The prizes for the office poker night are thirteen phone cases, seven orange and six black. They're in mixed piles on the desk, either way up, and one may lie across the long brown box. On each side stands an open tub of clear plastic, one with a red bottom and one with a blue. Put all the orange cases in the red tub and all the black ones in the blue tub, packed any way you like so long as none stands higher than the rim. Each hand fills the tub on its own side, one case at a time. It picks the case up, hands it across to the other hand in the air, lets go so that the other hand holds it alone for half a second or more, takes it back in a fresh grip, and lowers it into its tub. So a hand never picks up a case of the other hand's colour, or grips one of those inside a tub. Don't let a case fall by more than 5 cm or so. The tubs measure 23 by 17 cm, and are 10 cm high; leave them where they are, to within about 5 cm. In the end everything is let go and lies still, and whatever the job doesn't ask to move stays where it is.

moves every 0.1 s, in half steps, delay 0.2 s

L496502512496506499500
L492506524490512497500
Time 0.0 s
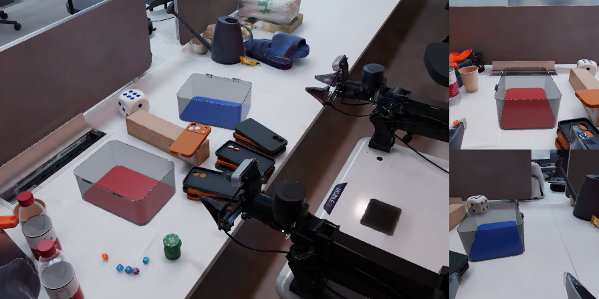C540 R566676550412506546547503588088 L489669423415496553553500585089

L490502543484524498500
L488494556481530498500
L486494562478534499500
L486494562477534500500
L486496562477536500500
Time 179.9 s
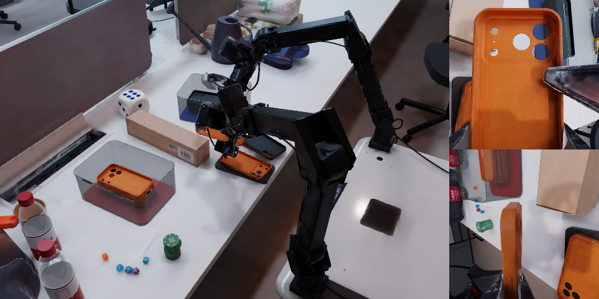C540 R494676498454567442533574559011 L501679490486565575532431565075

L498500499501498498488
L498500499500498500488
R499500502500500500540
R500500500500500500540
R500500500500500500530
R500500500500500500510
R510486513500500500540 L489486494496500502490
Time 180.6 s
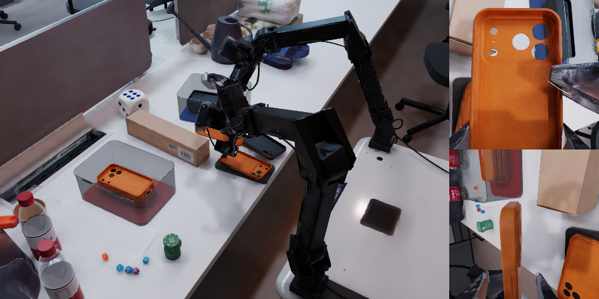C540 R494676499454567441533574558048 L501680490485565575532432566074

R520472527500500500539 L477474490488500506490
R534462538504502501524 L458478483484500511490
R543456542510504503505 L446494475480502510490
R547486530521508498500 L443510470478502509490
R548520519532512494500 L444512471480502510490
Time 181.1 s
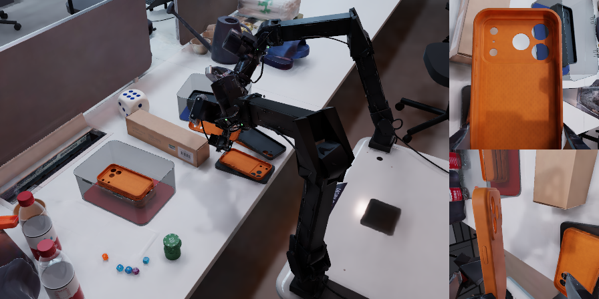C540 R500669505453568444535573559087 L492676486481571568534440572074

R547544510538516493500 L445510474482504511490
R541544508541520496500 L442510474482504511490
R537542510541522498500 L442510474484504511490
R536542512541522498500 L443510472483502510490
R538542513542522497500 L443510472483502510490
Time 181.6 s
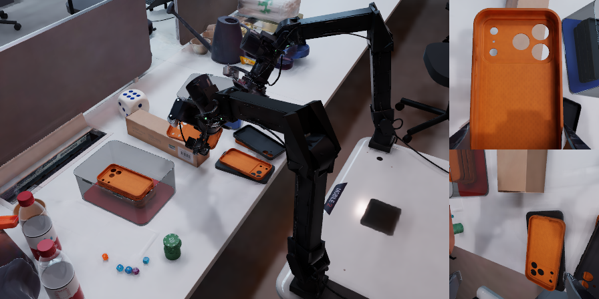C540 R511677506452582468545554571087 L479678481477577559538452579074

R536542515542522497500 L442510474483502510490
R536540515542524497500 L443510472483504510490
R538540516541524498500 L443510472483504510490
R540540517541524498500 L443510472483502510490
R540538517541524498500 L442510474482502511490
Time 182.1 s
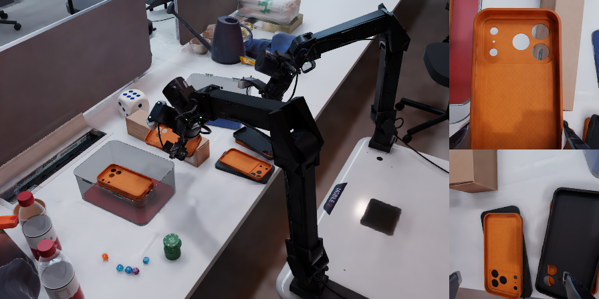C540 R521688507454589501557528577087 L465680475471582549542465584074

R535534516538522499500 L439510472482502511490
R531530516536520499500 L433510470480504510490
R527528518533518500500 L436510469480502510490
R522528517526514499500 L438514469480502510490
R520528517523512500500 L438518469480502510490
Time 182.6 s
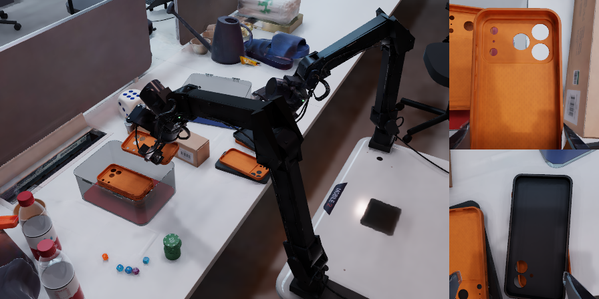C540 R529696507459586529567507574087 L449682468465586537544480587074

R515526516520510500500 L442518471483502510490
R510520513514506501500 L448534473484502508490
R505516514510504503500 L454550478486502509490
R502514511510504503500 L461550486488502509490
R502514511510504503500 L474544491494502505490
